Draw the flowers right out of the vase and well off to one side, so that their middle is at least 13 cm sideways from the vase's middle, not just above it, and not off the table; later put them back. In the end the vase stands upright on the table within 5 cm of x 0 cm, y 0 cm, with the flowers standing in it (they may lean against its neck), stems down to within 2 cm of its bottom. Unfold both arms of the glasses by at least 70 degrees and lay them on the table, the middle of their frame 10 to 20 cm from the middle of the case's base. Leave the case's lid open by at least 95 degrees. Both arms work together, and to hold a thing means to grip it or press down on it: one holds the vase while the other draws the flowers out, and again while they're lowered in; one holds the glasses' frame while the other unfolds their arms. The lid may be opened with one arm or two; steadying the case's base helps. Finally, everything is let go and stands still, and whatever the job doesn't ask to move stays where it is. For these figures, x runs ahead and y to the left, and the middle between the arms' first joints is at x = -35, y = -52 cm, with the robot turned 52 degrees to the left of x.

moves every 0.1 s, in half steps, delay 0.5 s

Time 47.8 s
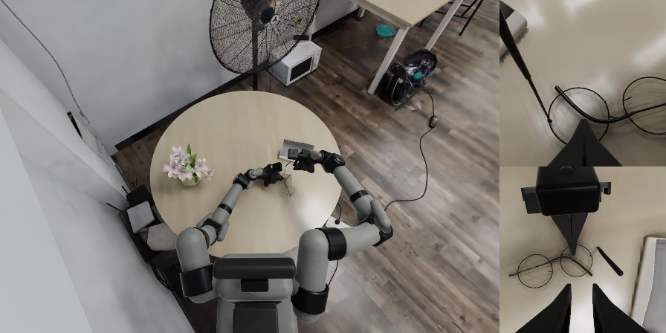C561 R547773399447584511511494599017e595710308 L537801398586551503503501400000e457749318

R505524481485536511500 L499502498
R506522483485534511500 L500504496
R506524483484534509500 L500504496
R505524481484536509500 L499504498
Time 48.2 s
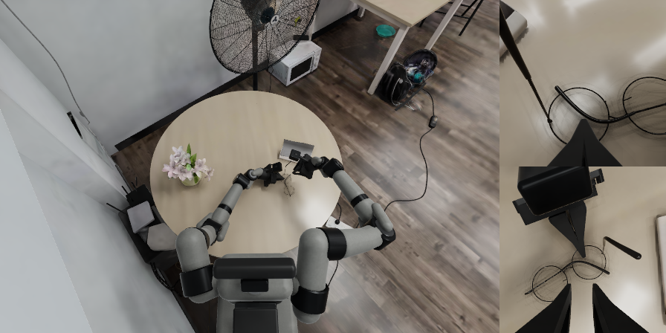C561 R546777396444582515535506593017e597711305 L537801398586551503503501400000e457749318

R503524480485536511500 L499504498
R504526479485534511500 L500504496
R506528478484534509500 L500504496
R506526478484534509500 L501504497
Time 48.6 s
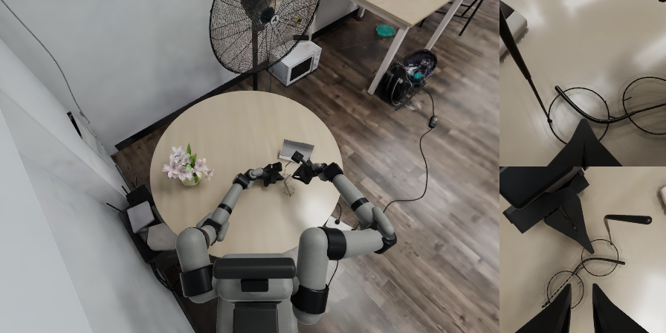C561 R546781393443579521556519581017e598713303 L537801398586551503503501400000e457749318

R504526479485534511500 L499504498
R505528476484536512500 L500504496
R505530476483536510500 L500504496
R504530479484534509500 L498504497
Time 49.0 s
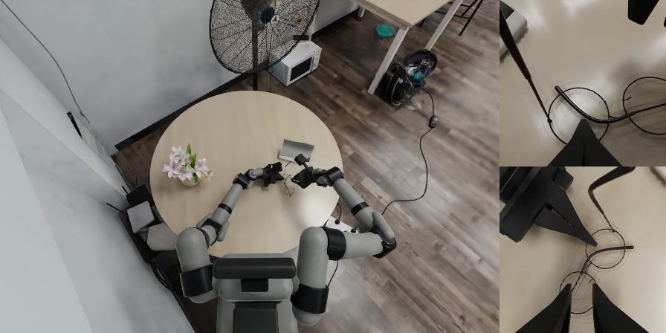C561 R546784390443577528572531562017e599717300 L537801398586551503503501400000e457749318

R500526491492522507500 L499504498
R496524497497510502500 L499504498
R495520503498506501500 L500504496
R495520503497506502500 L500504496
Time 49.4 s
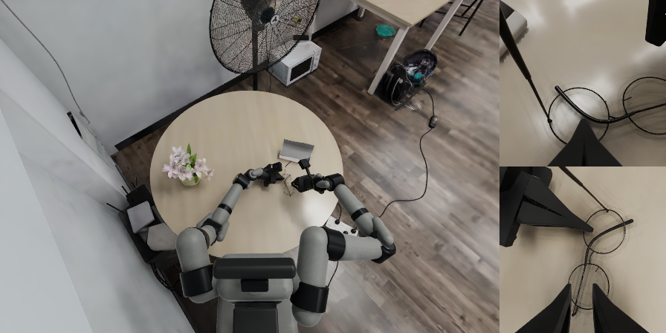C561 R546789386445577534582542538017e599721297 L537801398586551503503501400000e457749318

R499520503497506502500 L500504496
R499520498 L499504498
R498518497 L499504498
R499520498497504499500 L500504496
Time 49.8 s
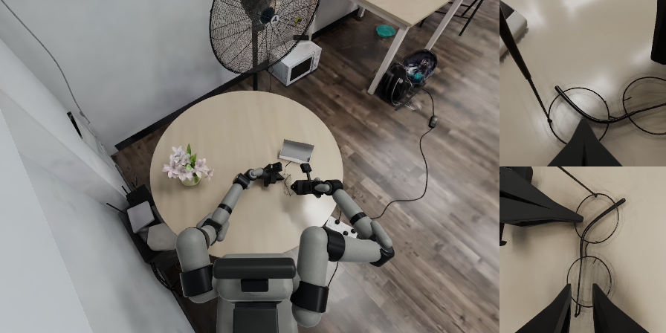C561 R546792384447577537585546526017e599724296 L537801398586551503503501400000e457749318

R499522498 L500504496
R501516497e499496503 L500504496
R505514497e501492502 L498504497
R507506501 L499504498
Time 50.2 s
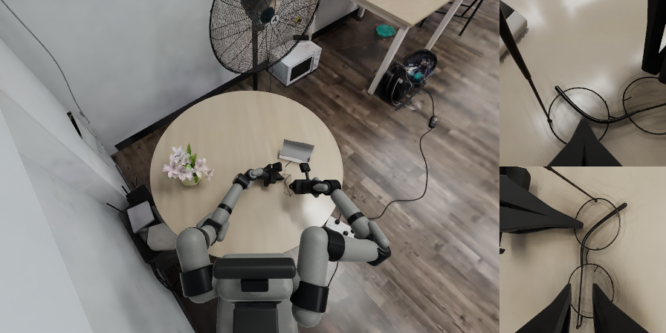C561 R544794386447576538585547524017e598726296 L537801398586551503503501400000e457749318

R511500508 L499504498
R509500504 L500504496
R508504502 L500504496
R507502501 L500504496
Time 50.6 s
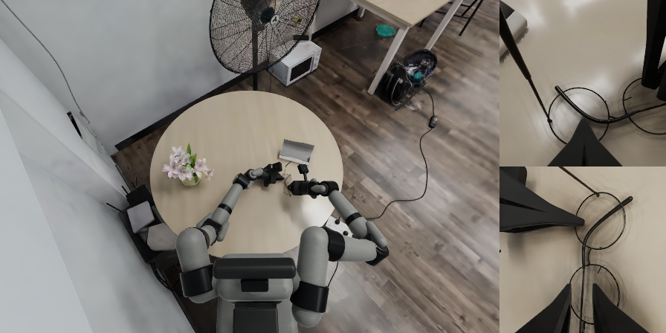C561 R542797385447576537585548522017e597727297 L537801398586551503503501400000e457749318

R504502500 L498504497
L499504498
hold
L500504496
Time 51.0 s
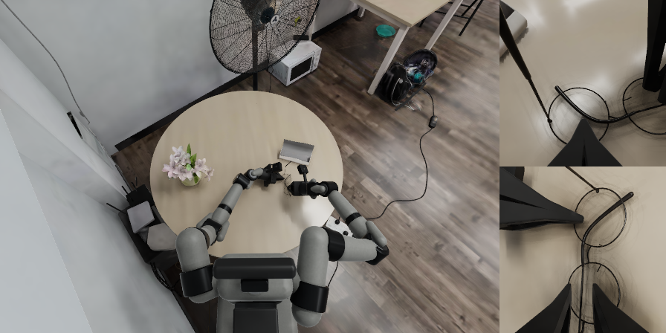C561 R543797385447577537585548522017e597727297 L537801398586551503503501400000e457749318

R492508507496502497500 L500504496
R484516512493502492500 L500504496
R476514511493500492500 L499504498
R473510509 L499504498
R487514505 L500504496
R489516501 L500504496
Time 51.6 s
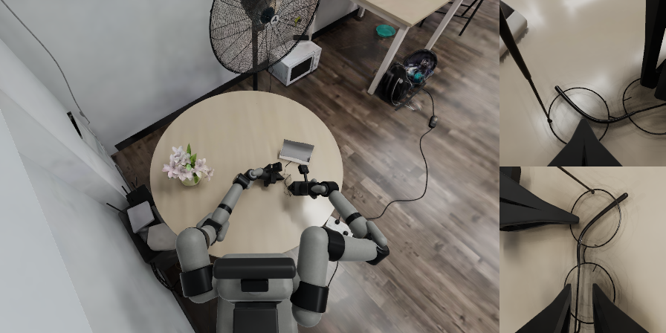C561 R544798385449577537586547521017e597727298 L537801398586551503503501400000e457749318

R489514497498498497495e496496509 L500504496
R493512495498498497495e497494506 L502502495
R493510492497500499495 L503502494
R492510491498500501495 L503502494
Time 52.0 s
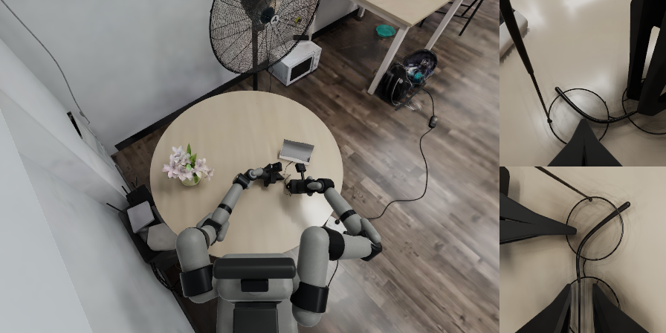C561 R541800388452580536587545518017e593730301 L537800399586551503503501400000e457749318

R492510491498498501495 L503502494
R490508490497498502495 L503502494
R492506493 L503502494
R498504497 L503502494
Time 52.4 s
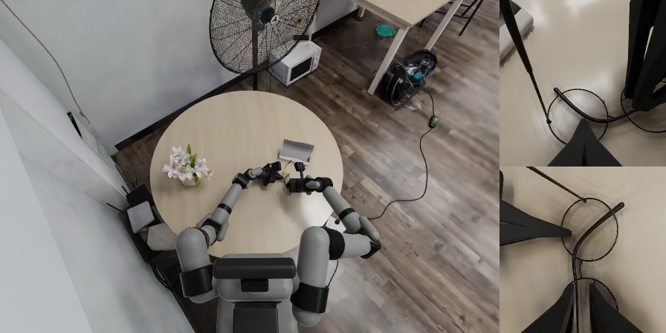C561 R541800389453581536588543519012e593729302 L536800400586551504504501400000e457749318

R500502496 L503502494
R500502496 L503502494
R498496497502494503500 L503502494
R498490497507488508500 L503502494
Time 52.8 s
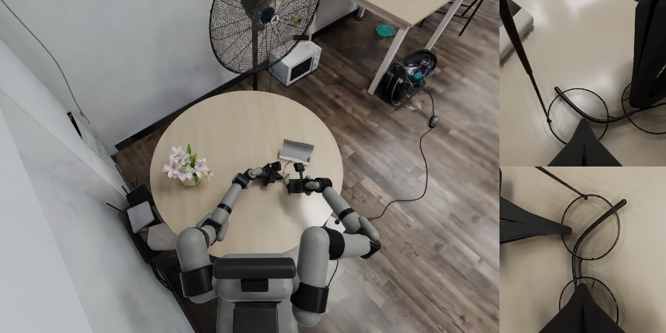C561 R541801389453581536588543519000e592729302 L536801400586551504504501400000e457749318

R499482498512482509500 L503502494
R503474501515480510500 L504502495
R501470502518476511500 L504502495
R503468501520474512500 L504502495
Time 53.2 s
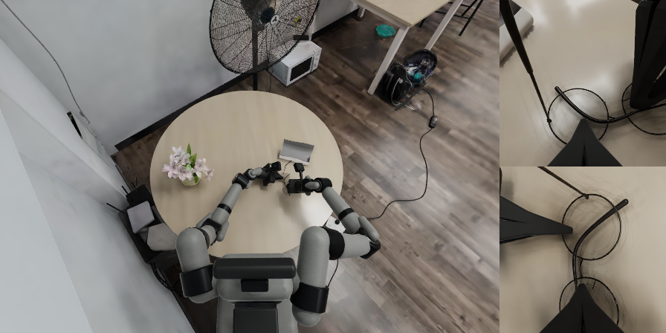C561 R540801389452580536588544519000e593729302 L536801400586551504504501400000e457749318

R503468498524474510500 L503502496
R504470495525472509500 L503502496
R503474494525472507512 L503502496
R504476495525474507512 L504502495
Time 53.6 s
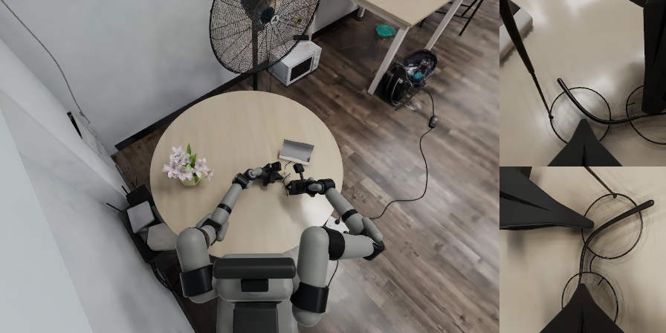C561 R539799387441574533581549534000e595727300 L536801399586551504504501400000e457749318

R500476496528476505509 L503502496
R499478494529476502500 L503502496
R497478490529476502500 L504502495
R501478493530476504500 L503502496
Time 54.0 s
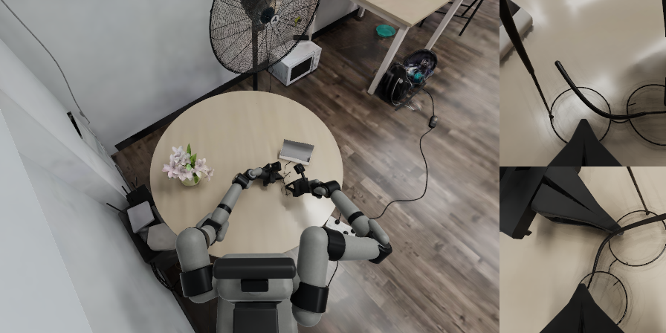C561 R538794385429564530568548556002e598723297 L536801399586551504504501400000e457749318

R503480489530478504500 L503502496
R507486487529478502500 L503502496
R507490484530478499500 L504502495
R507488487532480500500 L504502495
